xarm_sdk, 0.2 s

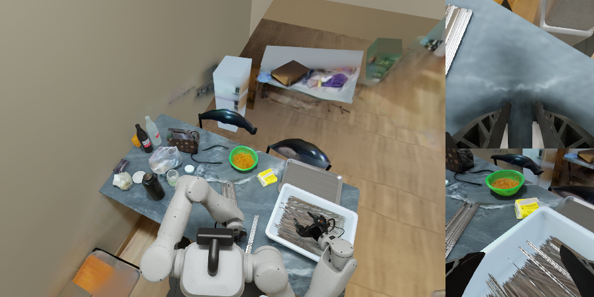R 255 -403 275, 75 32 -58, 37 -93 -3, 82. L 168 -80 15, -21 -2 -98, -14 99 1, 30. Camera -113 -37 1370, 56 3 -83, 5 -100 0
right.set_servo_cartesian([255.0, -403.0, 275.4, -177.5, -54.3, 19.9])
right.set_gripper_position(850)
left.set_servo_cartesian([168.1, -79.7, 14.6, 179.7, -12.2, -171.9])
left.set_gripper_position(307)

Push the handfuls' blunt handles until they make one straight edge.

left.set_servo_cartesian([184.0, -77.7, 13.6, 179.6, -12.1, -171.7])
left.set_gripper_position(314)
